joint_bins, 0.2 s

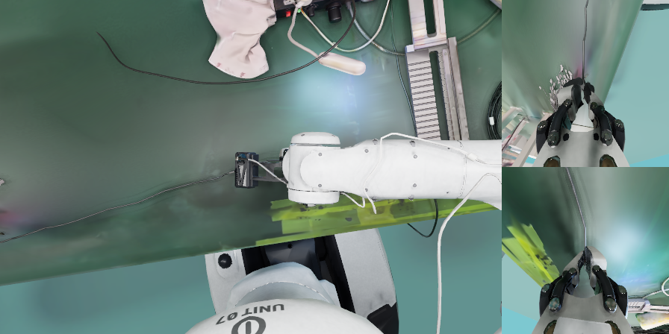R joints -37 -50 5 -114 -43 1 77, 258 -80 28, 3 13 -99, 97 -25 0, 2. L joints -103 -32 142 -103 77 -34 23, 245 551 205, 14 -13 -98, -99 -3 -14, 2. Camera 295 -79 857, -3 11 -99, -25 -96 -9

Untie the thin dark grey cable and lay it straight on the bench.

128 163 127 114 129 106 111 0 144 124 112 100 101 134 90 0
